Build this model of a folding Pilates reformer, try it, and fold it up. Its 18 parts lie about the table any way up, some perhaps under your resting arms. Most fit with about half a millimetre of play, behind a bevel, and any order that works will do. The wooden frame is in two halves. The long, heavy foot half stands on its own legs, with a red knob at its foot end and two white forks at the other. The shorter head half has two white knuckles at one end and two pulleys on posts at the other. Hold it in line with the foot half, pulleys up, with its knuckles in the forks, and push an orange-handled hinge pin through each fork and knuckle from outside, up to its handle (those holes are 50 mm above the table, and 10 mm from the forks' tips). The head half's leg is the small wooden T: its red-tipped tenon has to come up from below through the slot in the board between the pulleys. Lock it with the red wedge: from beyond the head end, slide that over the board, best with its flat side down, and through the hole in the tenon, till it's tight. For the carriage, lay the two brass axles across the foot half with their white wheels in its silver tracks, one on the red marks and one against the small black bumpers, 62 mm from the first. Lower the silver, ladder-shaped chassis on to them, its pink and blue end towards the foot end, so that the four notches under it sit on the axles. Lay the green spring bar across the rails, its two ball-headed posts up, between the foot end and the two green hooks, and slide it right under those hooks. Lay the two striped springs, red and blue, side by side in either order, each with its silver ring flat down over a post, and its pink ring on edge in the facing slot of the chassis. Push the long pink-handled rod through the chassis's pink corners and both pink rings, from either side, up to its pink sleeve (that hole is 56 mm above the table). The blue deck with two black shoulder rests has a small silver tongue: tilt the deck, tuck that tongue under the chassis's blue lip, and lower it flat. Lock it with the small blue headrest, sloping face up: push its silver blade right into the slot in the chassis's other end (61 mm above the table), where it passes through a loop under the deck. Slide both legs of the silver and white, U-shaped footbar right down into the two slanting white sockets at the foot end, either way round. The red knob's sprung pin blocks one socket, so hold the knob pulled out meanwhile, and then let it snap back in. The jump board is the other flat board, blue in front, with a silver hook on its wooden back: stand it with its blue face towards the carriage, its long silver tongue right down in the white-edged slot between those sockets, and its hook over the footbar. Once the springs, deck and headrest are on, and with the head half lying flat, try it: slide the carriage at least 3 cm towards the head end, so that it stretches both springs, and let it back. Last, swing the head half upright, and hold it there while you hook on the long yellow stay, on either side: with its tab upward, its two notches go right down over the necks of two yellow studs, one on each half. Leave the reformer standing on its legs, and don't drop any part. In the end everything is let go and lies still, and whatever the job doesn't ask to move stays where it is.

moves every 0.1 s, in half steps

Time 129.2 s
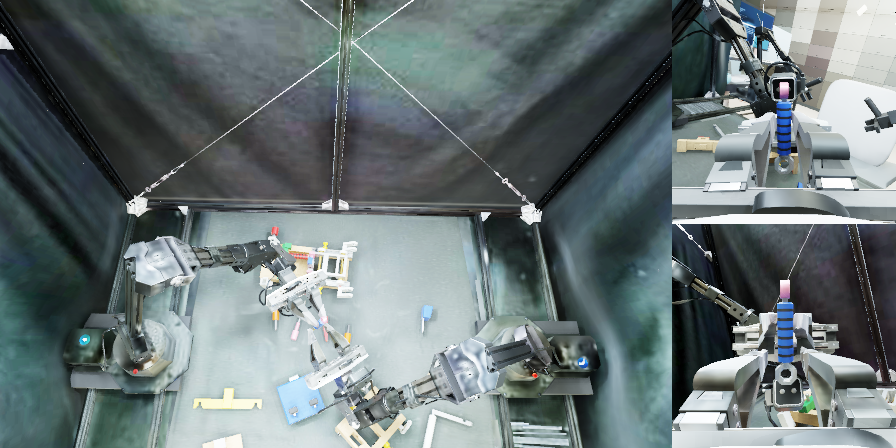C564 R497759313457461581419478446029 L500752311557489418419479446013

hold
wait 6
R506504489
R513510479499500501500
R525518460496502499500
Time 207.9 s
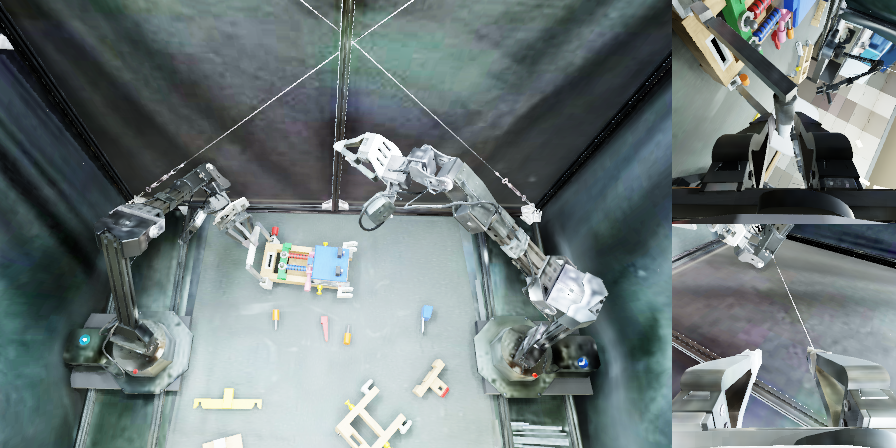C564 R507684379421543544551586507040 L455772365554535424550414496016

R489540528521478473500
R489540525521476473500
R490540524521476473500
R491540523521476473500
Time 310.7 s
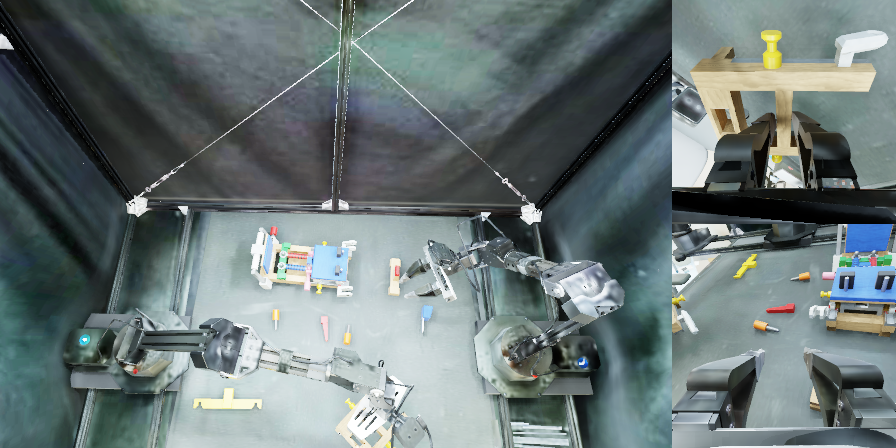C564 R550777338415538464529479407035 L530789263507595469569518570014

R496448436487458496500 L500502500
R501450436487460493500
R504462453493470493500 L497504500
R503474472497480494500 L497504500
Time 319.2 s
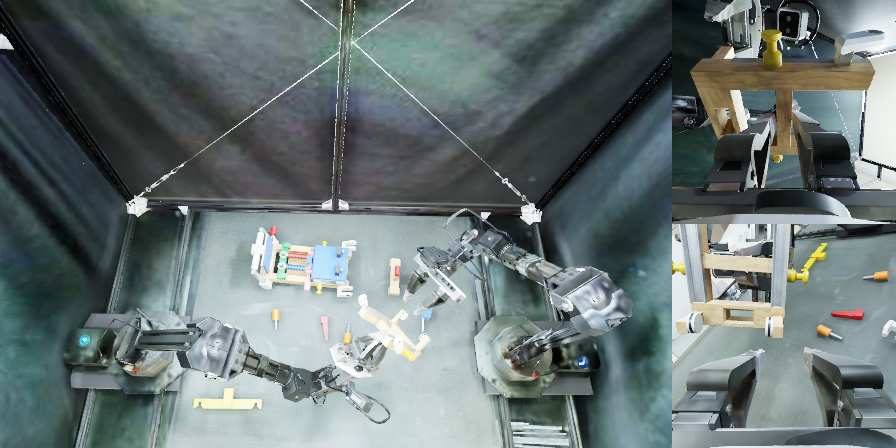C564 R552768326431540440550467420035 L538754307577449540443418506014

L499540501510504510490
L497538503507502510490
L499534504504500507490
L497532506504500507490
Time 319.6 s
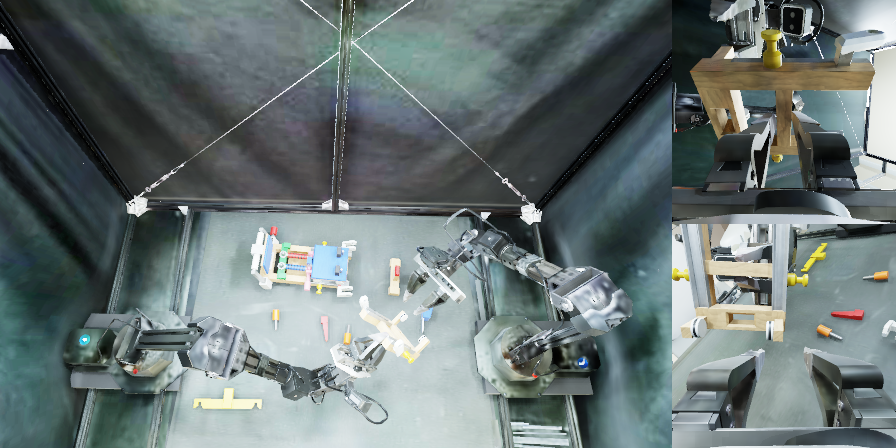C564 R552768326431540440550467420035 L538756307578450538444417505014

L497530506504500507490
L497530503504500507490
L497522503
L497514503
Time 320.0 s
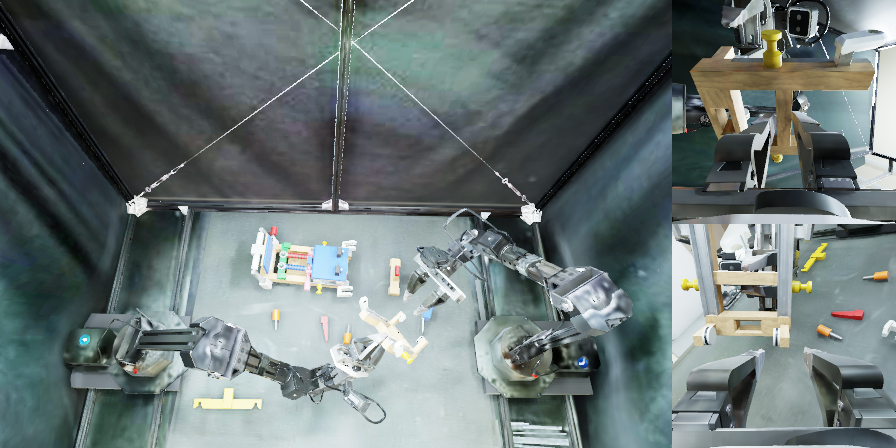C564 R552768326431540440550467420034 L538759307579452537447415504014

L500504500
hold
hold
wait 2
R492506492
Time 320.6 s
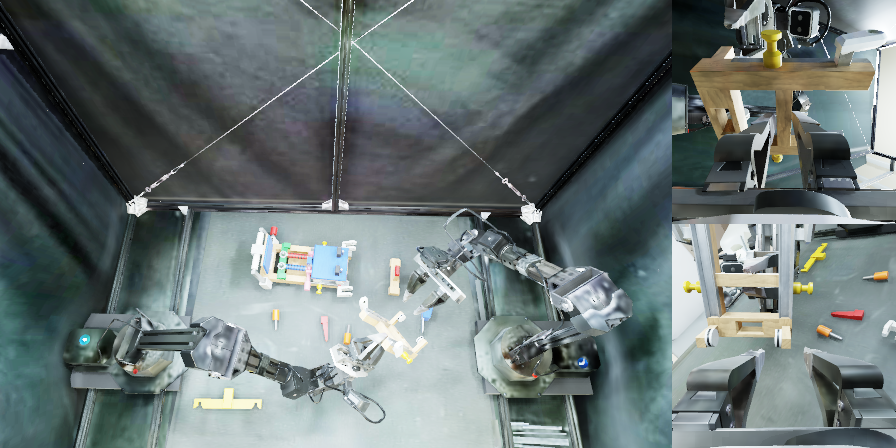C564 R551768326431540440550467420034 L538759307579452537447415503014

R483510486
R479514479
R480514477
R484516482
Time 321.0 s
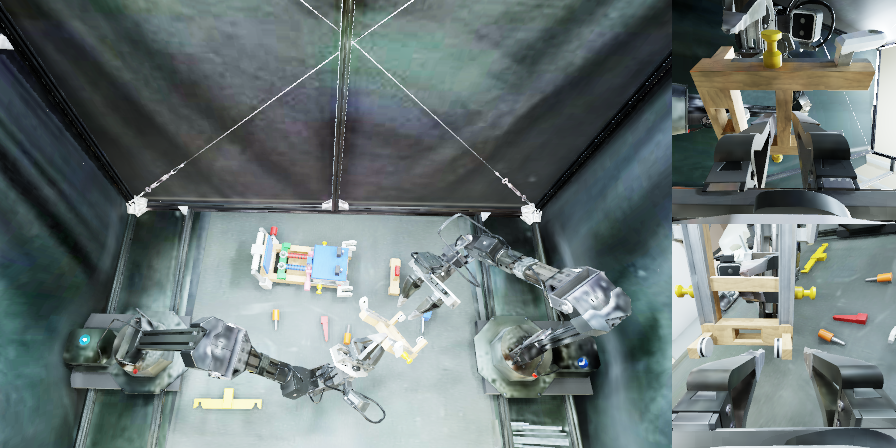C564 R548770323431541440550467420034 L538759307579452537447415503014

R487512487
R489512489
R490512490
R492512489
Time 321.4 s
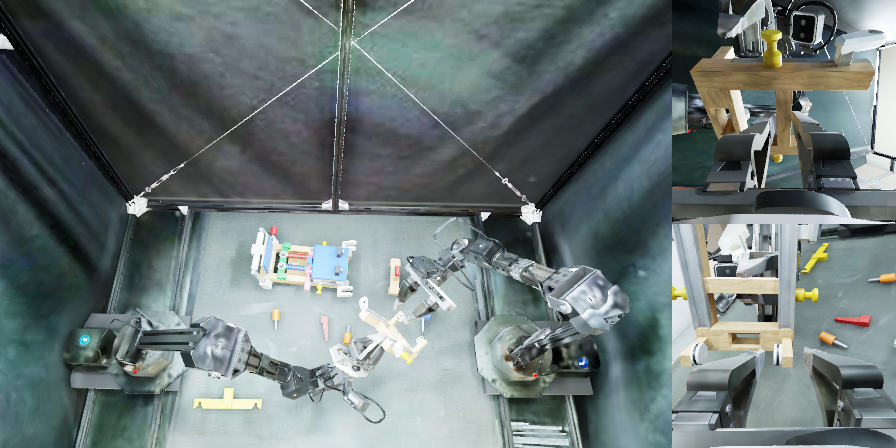C564 R546771321431540440550467420034 L538759307579452537447415503014

R493510490
R494508492
R497506494
R500506497
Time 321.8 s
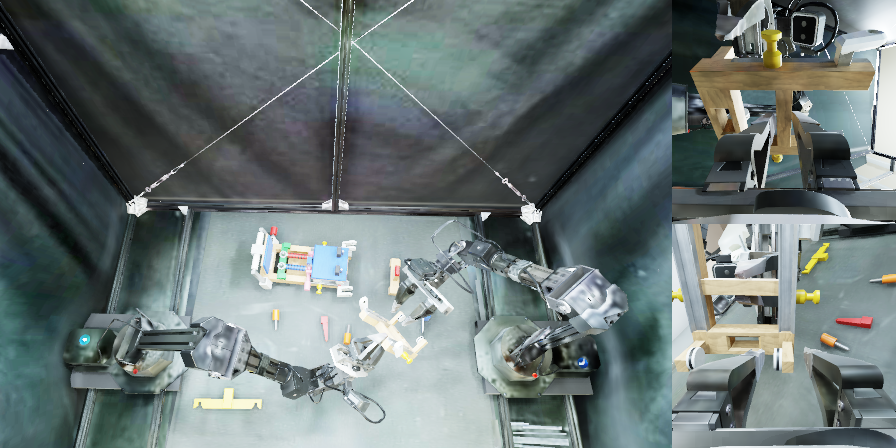C564 R545771320431540440550467420034 L538759307579452537447415503014

R501506499
R501506499
R501504499
hold
R501502499500500500473
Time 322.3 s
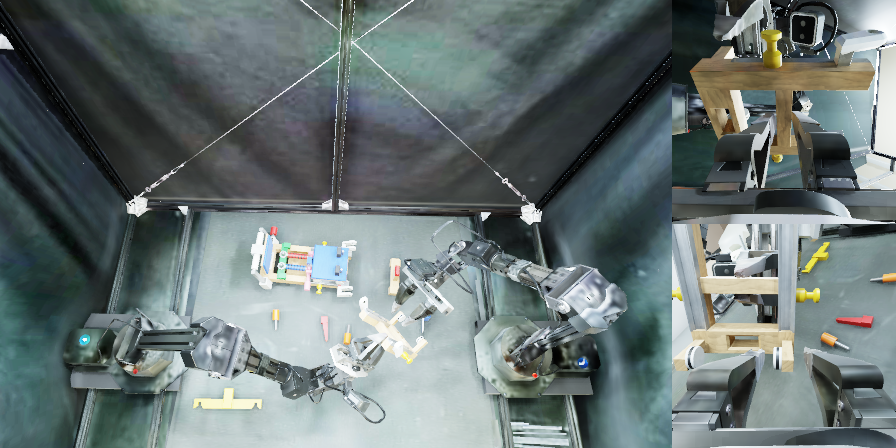C564 R545772320431540440550467420029 L538759307579452537447415503014

R501502499499500499473
R500502500499500499485
R500502500500500500491
R500500500500500500491
R499500501500502500491
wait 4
L499500501500500500515
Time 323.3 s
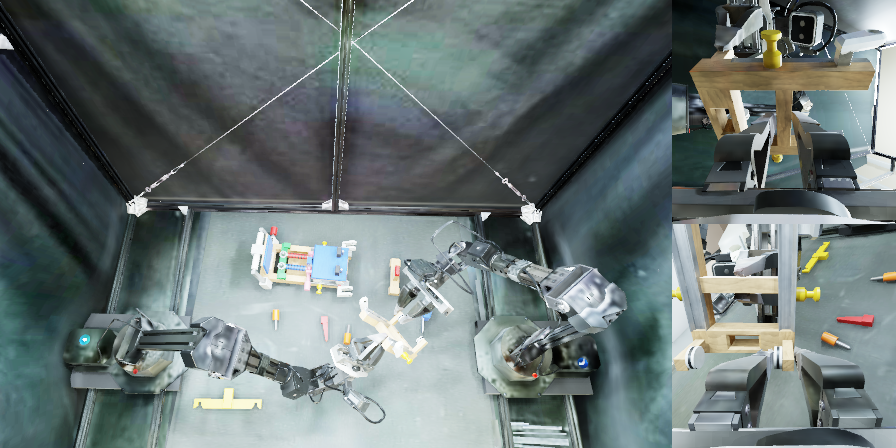C564 R545772320431540440550467420017 L538759307580452537447415503014

L499498501501500499515
L500498500501500499512
L499502501
hold
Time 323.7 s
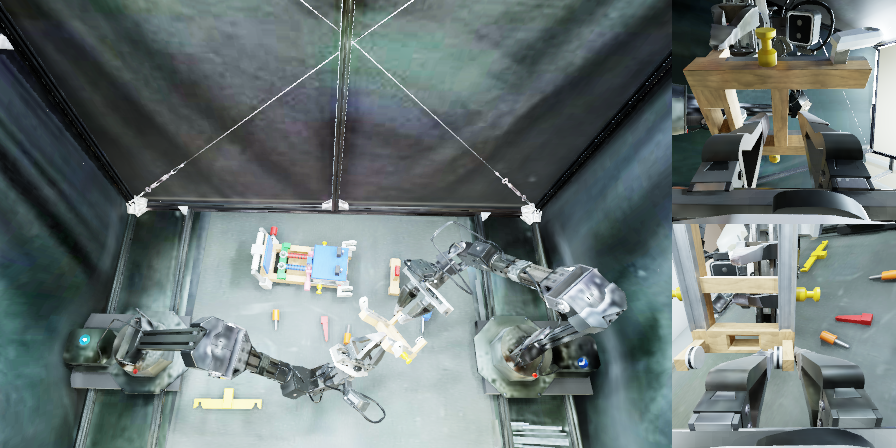C564 R545773320431541441549467420017 L538759307579451537447415503027

R500496500
R500496497
R500496500
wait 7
R507484516514494503490 L492506494
R516470533528486506490 L482514487
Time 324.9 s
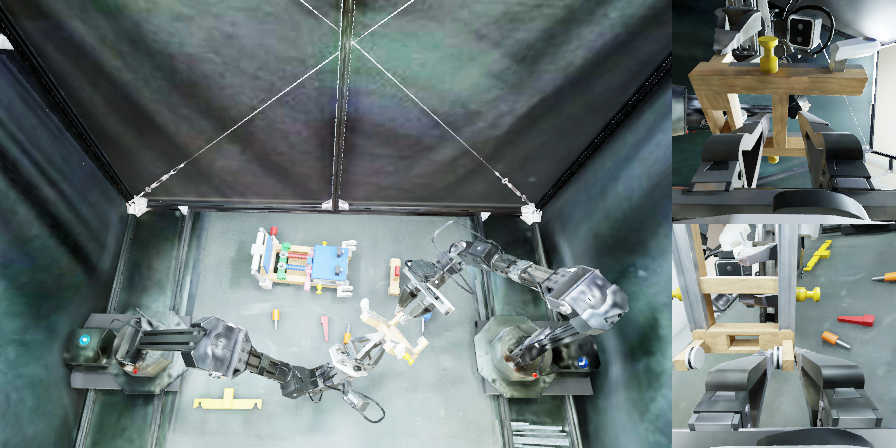C564 R546771320432542440552470420017 L537759308579451537446416502027

R520458551540484506490 L463528483500496503500
R524456558541484504490 L448536479500494506500
R530454561544486501490 L456530493506482511500
R532454561544488499490 L472516511510472516500
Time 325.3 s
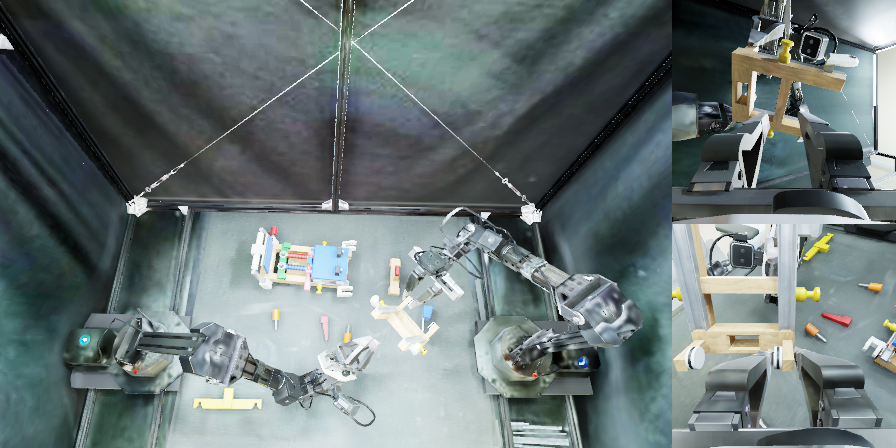C564 R550764329438555445561490422017 L530764307577453543450414496027

R537452562545490497490 L484508530513464518500
R540452565545490494490 L489502537511462520500
R544452564544492493490 L493500535508464520512
R547452564542494492490 L494496531507464521512
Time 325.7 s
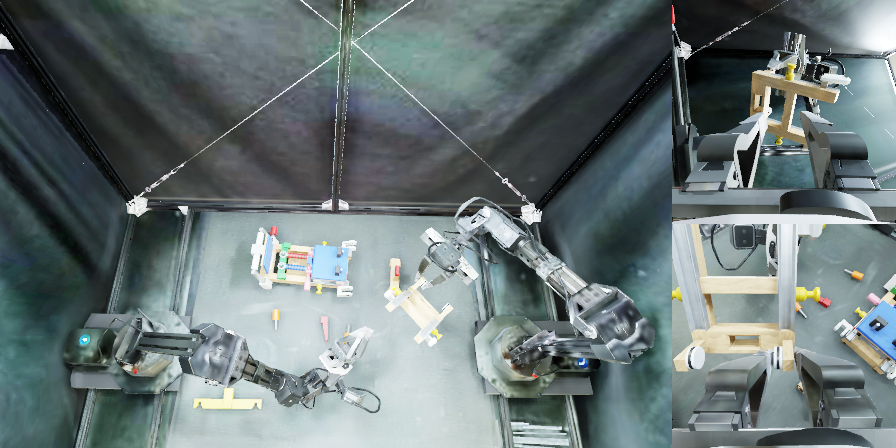C564 R558756338443570457567508426017 L528767314572460557465409479035

R531464548531498494490 L496490518504478513507
R532464547530500493490 L496488516503478511500
R541458550534500492490 L494488520503476514500
R535462544528502492490 L496486516501480513500
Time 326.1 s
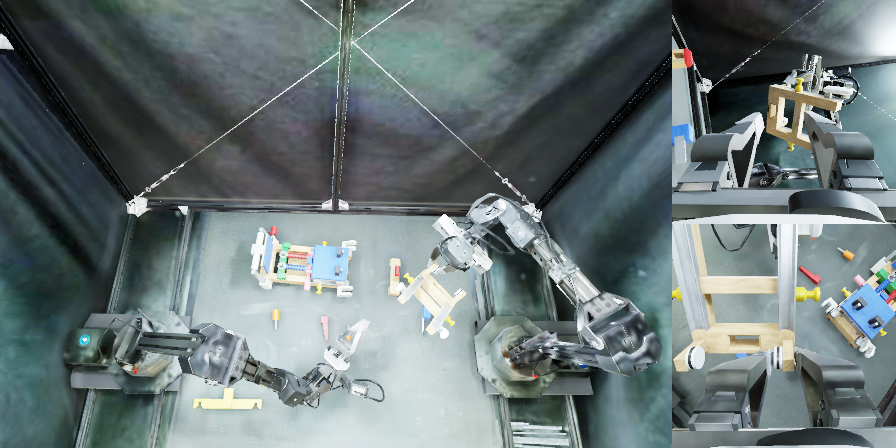C564 R564750345448580469568518429017 L526768319566465567480406471038

R538460544528504492490 L496488513501480513500
R544456547531504489490 L494490517501478516500
R540458542528504492490 L496490513500482514500
R544458541531506486490 L494490514499480518500
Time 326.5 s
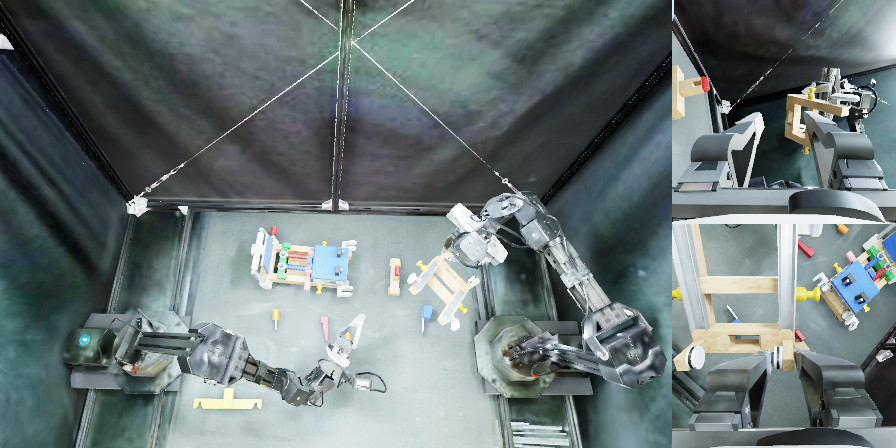C564 R571743350453587483569524432017 L525769323560471575495406468038

R551454542535506482490 L492492517500474523500
R525492525533502476490 L490496518497474525500
R494534508525500472490 L490498516496474527500
R477544497516496479490 L494494508496484518500
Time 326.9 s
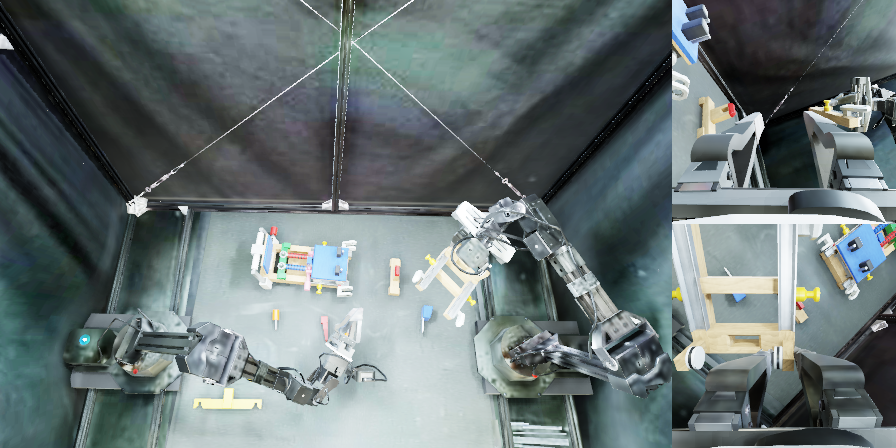C564 R575743353465594499572526436017 L522771327551481584517407468038

R470552484510492482490 L497494506496488516500
R469560483511492483490 L496492504496488516500
R462572476513488482490 L496496504496486518500
R470552484507492487490 L500490500496492510500
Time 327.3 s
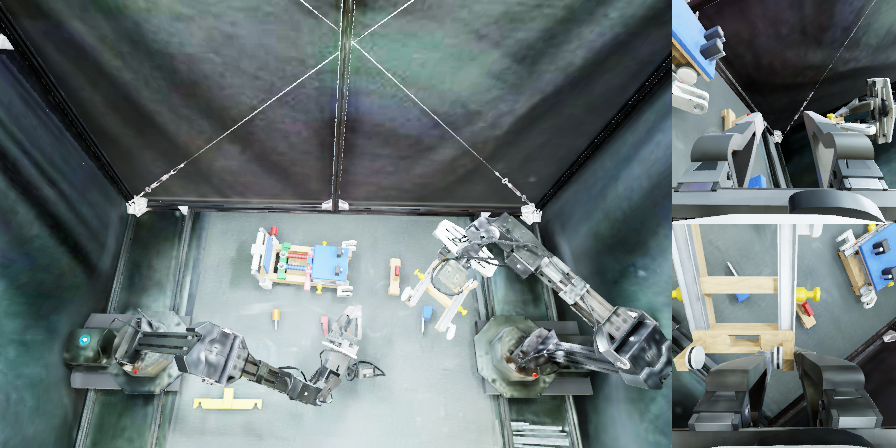C564 R569752348475597503578522442017 L520773329545488589531409472038

R473550484508490489490 L499494501494492514500
R470556479513488487490 L497496503492488520500
R469558472513486487490 L497494500493490518500
R469550472513484490490 L494498500491488523500
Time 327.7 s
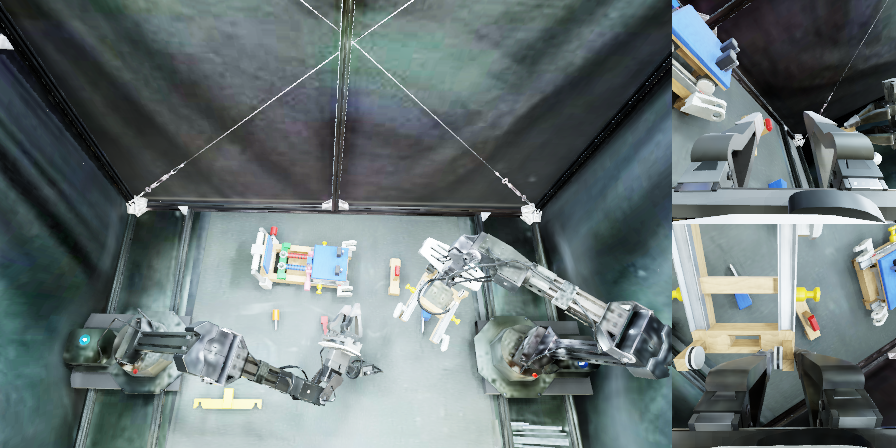C564 R565760343481598507583520449017 L519776331539497592546414478038

R475546477513486493490 L492502500489488528500
R483532489510490496490 L493508499484488533500
R490518496506494497490 L493510496483488534500
R496510504 L493512493482490535500
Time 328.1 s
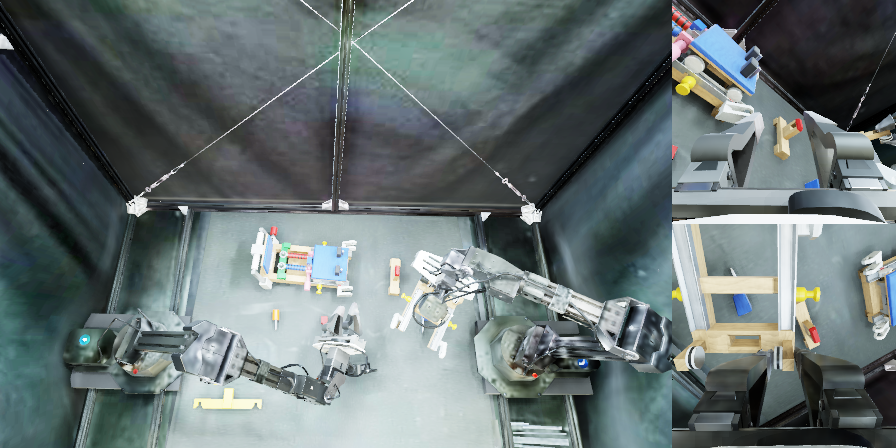C564 R563764340482598511586521454017 L515781331527514595569428491038

R496508507 L494512489480494534500
R496508504 L497512486477496534500
R494506506 L499512482477498534500
R497506503 L500512477476502533500
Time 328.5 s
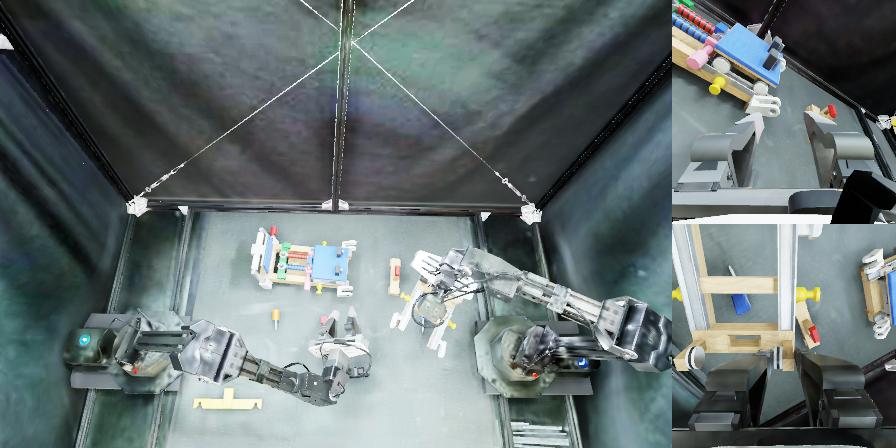C564 R563765341483598511586521454017 L514785330520530593583445500039

L501514476475504531500
L503514469472508531500
L503512469472508531500
L507510462472512528500
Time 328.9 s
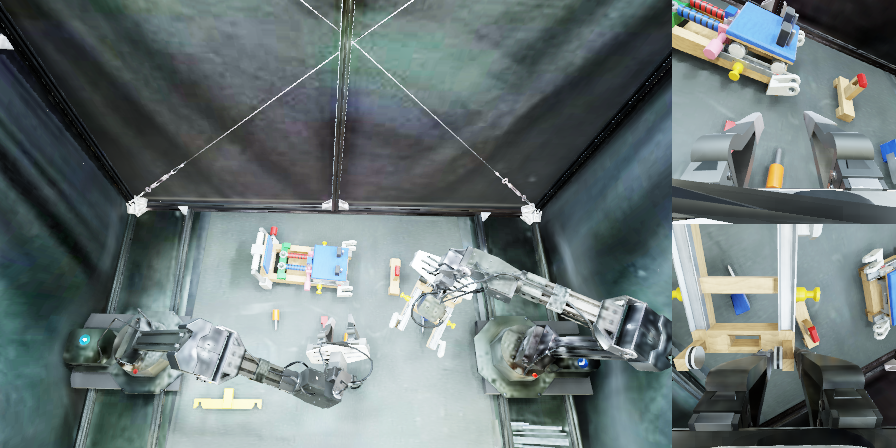C564 R563765341483598511586521454017 L512791326513548587594466505039

L509510460472514528500
L511508458470516527500
L513506453469518525500
L516504451469520523500
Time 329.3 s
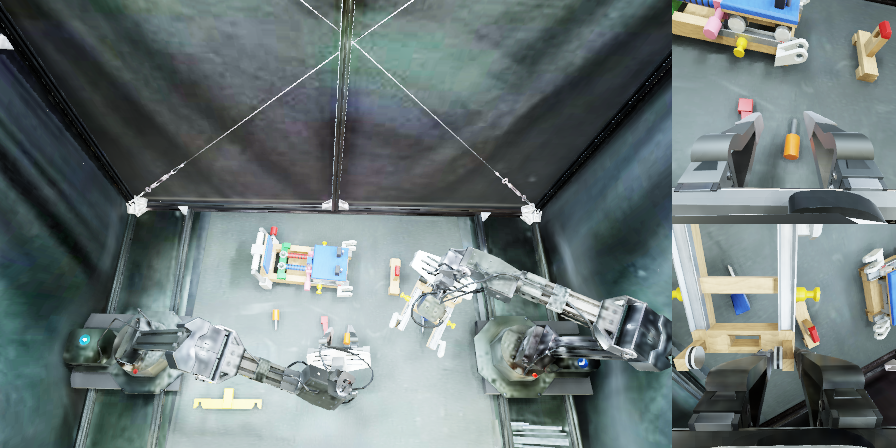C564 R563765341483598511587521454017 L512795319508564576599486502039

L517502446469522520500
L516494462477516508500
L516492465480516506500
L517492463480518506500
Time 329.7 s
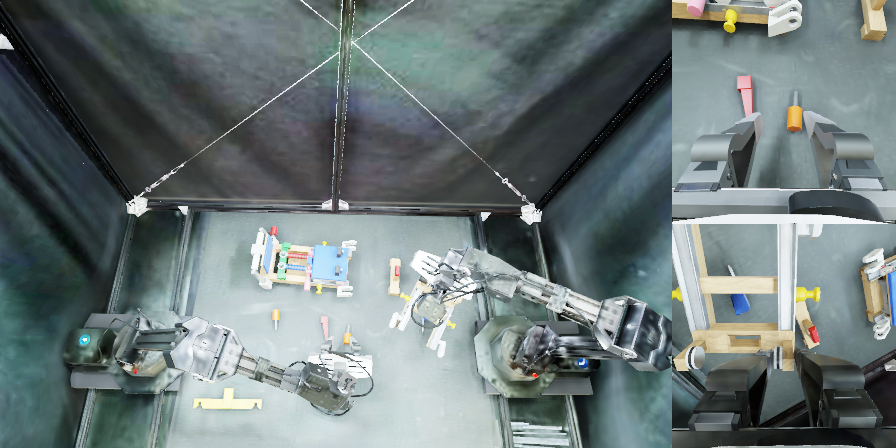C564 R563765341483598511587521454017 L513798313507575566600497494039

L518492465480518506500
L517490475486512503500
L516490484492508500500
L516494496494506497500
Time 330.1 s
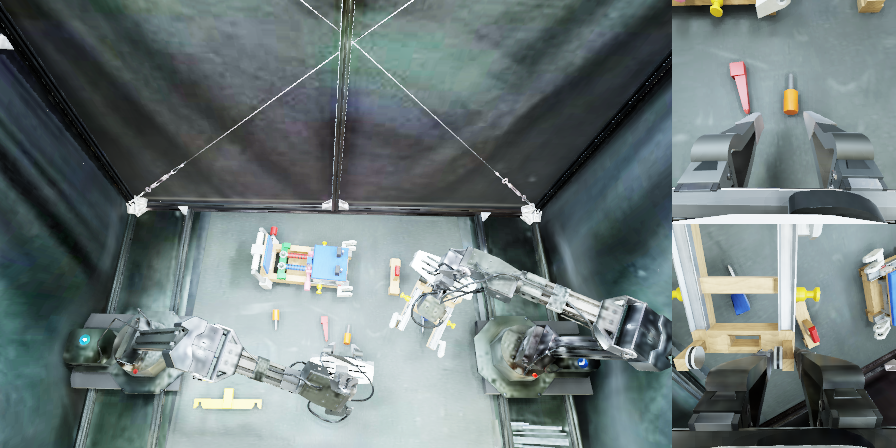C564 R563765341483598511587521454017 L514799310507580560599500489039

L513500499496506499500
L514504503496506499500
L513506507496506499500
L510508504
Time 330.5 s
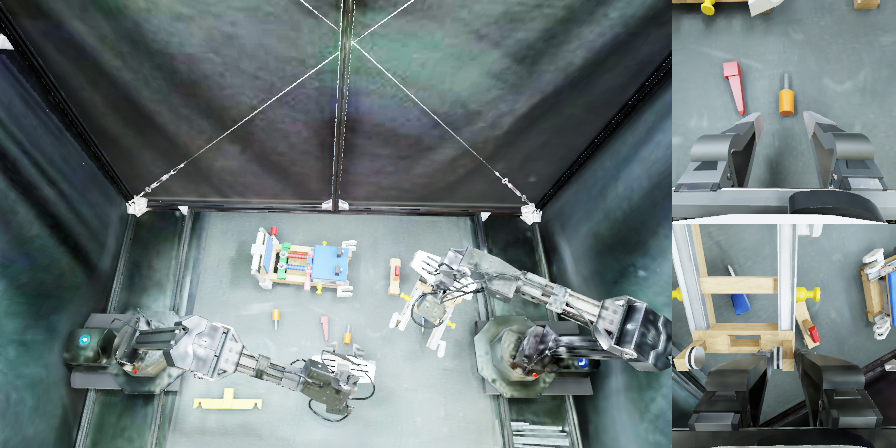C564 R563765341483598511587521454017 L515800310508581558599499487039

L507506501
L503504500
hold
hold
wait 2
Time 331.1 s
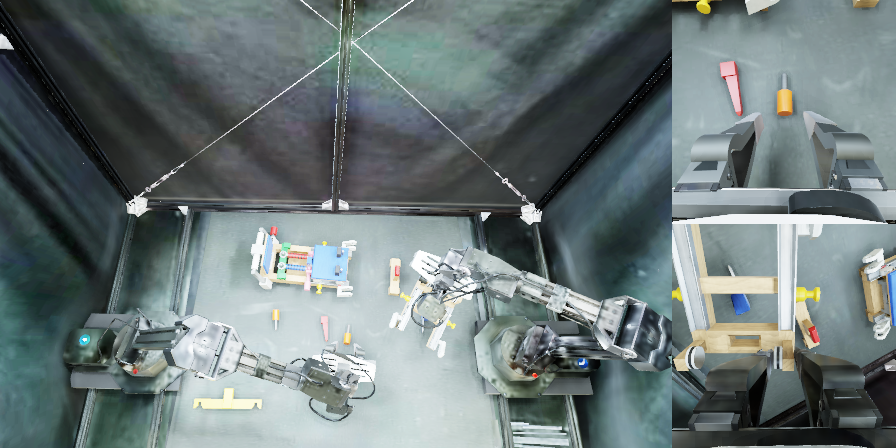C564 R563765341483598511587521454017 L515800311509581557599499486039

hold
hold
hold
hold
L503512511
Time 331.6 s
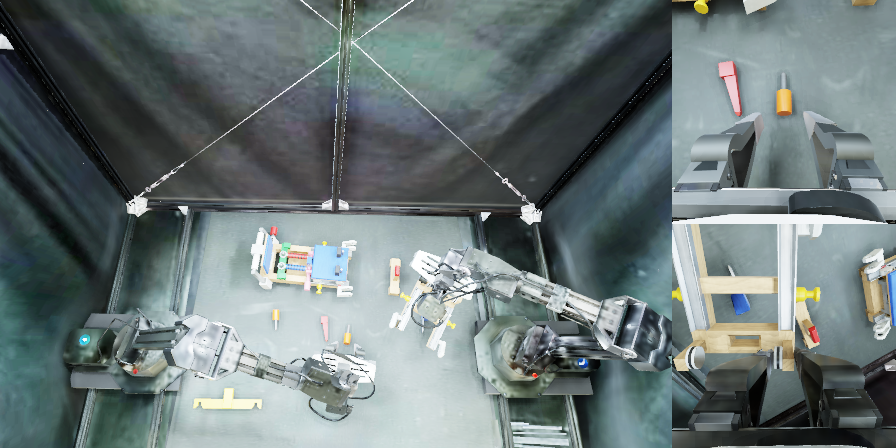C564 R563765341483598511587521454017 L516801311509582557599499485039

L506526523
L506534525
L504530524
L503520514
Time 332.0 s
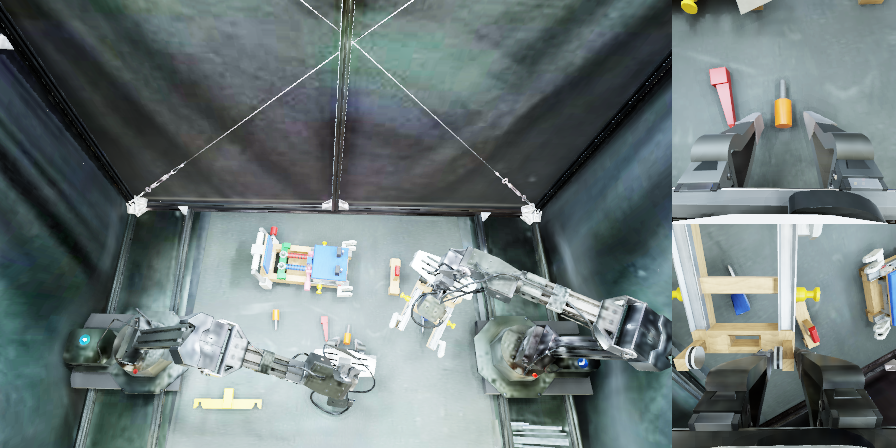C564 R563765341483598511587521454017 L516806315509582557599499485039

L503514508
L501506501
hold
hold
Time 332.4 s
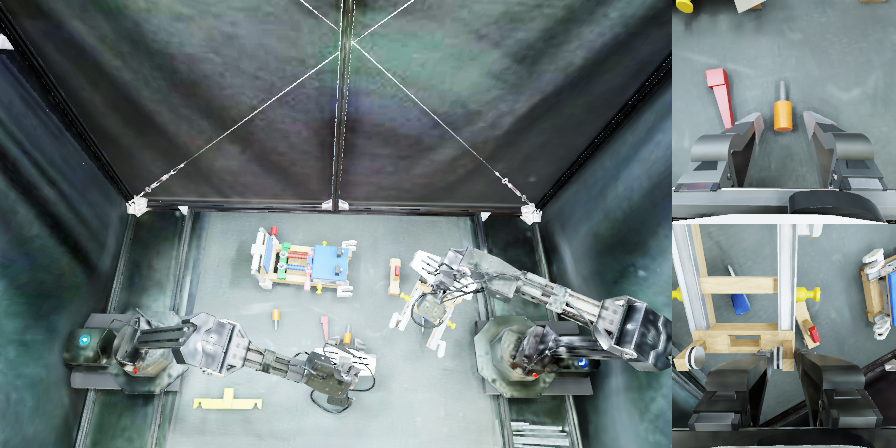C564 R563765341483598511586521454017 L517807315509582557599499485039

hold
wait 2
L500500500500498500468
L500500500500498500468
L501498499500500500481
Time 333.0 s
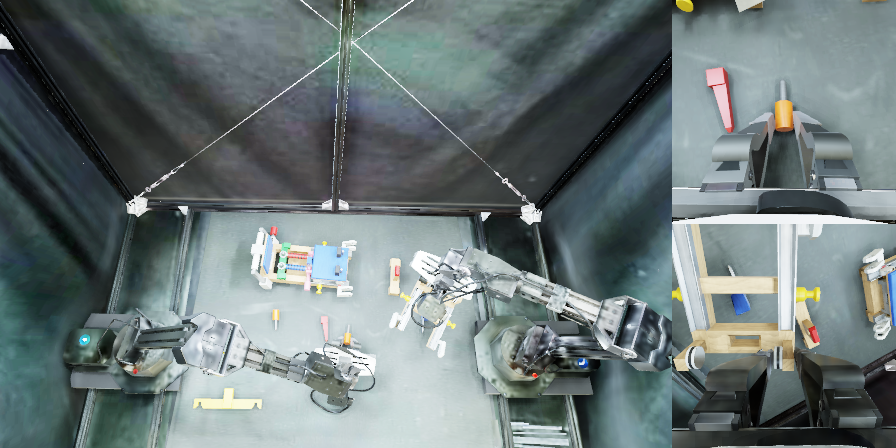C564 R563765341483598511586520454017 L516807315509581557599499485016

L501498499500500500491
L503498497500500500491
L501498499500500500491
hold
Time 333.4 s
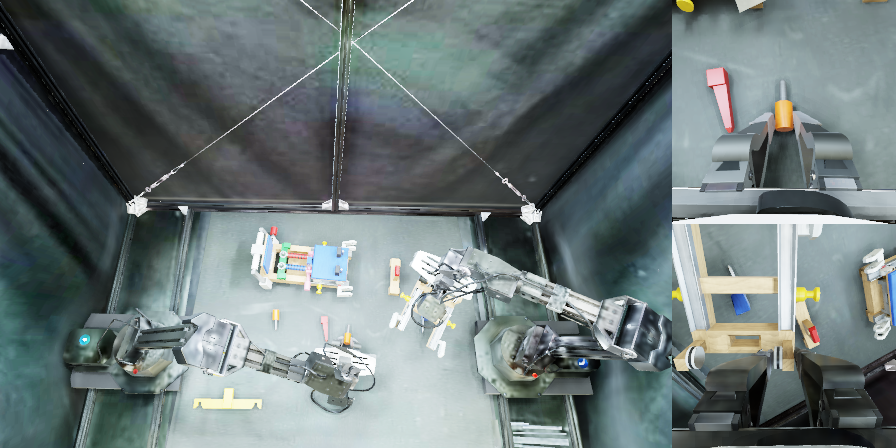C564 R563765341483598511586520454017 L516807315509581557599500485016

L503498497
L501490499
L500482500
L500468500
L503452500
L506440500
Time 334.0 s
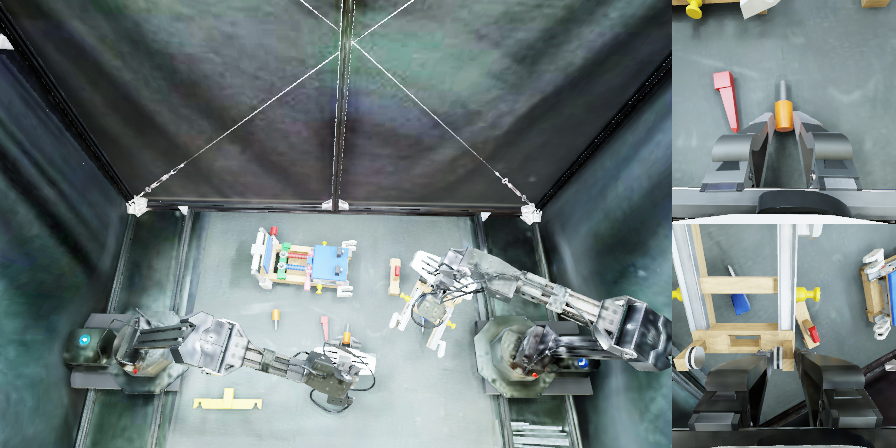C564 R563765341483598511586520454017 L516804316508581557599501486016

L506438500
L504454499
L503470497
L503482497
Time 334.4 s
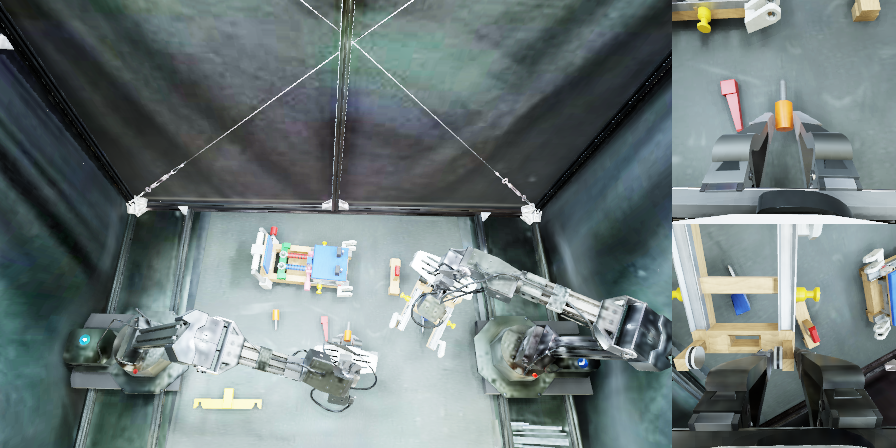C564 R563765341483598511586520454017 L516799316508581557599500486016

L503484497
L503484500
L504484499
L503488500
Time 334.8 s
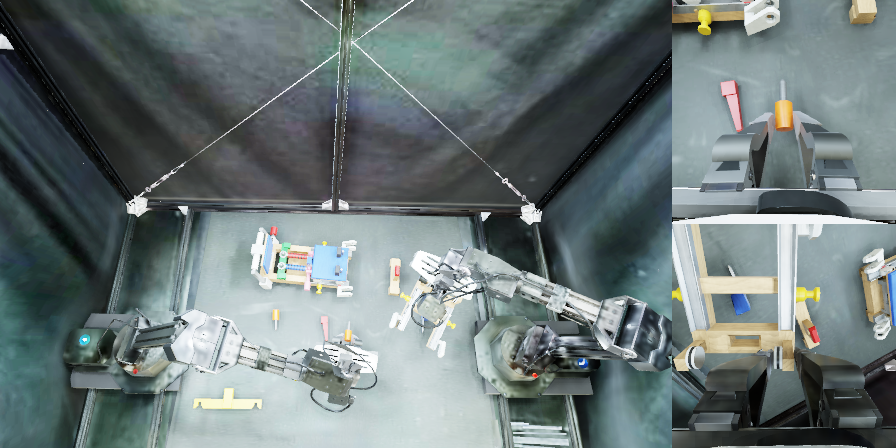C564 R563765341483598511586520454017 L516798315509582557599500486016

L501494499
hold
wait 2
R493498513497516500490
R487500524493530499490
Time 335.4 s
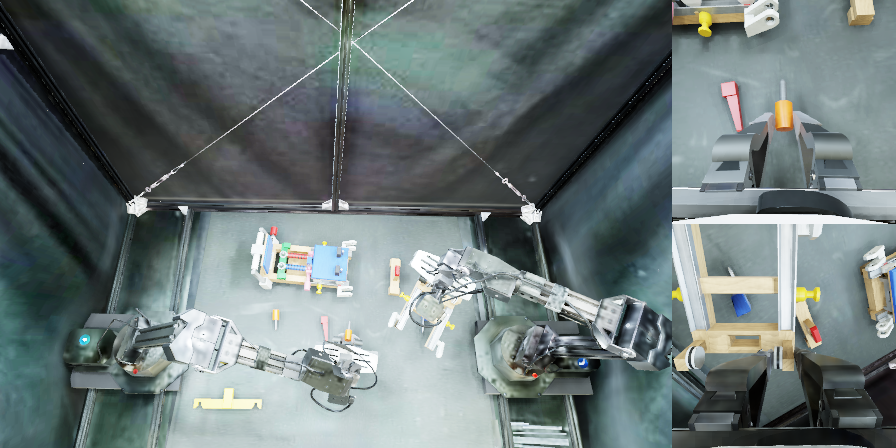C564 R562766341484598511584519449017 L516797315509582557599499486016

R479496535493538499490
R477496540493542499490
R480498542492542500490
R482498544493542499490
